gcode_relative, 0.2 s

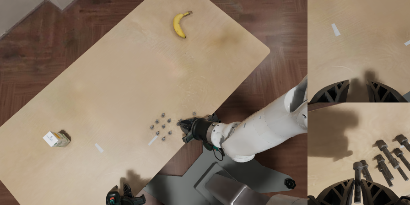R 426 -14 63, 62 19 -77, 8 95 30, 7. L 408 303 132, 46 -22 -86, -44 -90 0, 21. Camera 409 138 892, 17 -15 -97, -69 -73 -1

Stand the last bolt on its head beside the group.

T1 G91 G1 X-2.6 Y10.0 Z-5.8 A-9.2 B-0.7 C12.2 S0.0
T2 G91 G1 X0.0 Y0.0 Z0.0 A0.0 B0.0 C0.0 S21.2
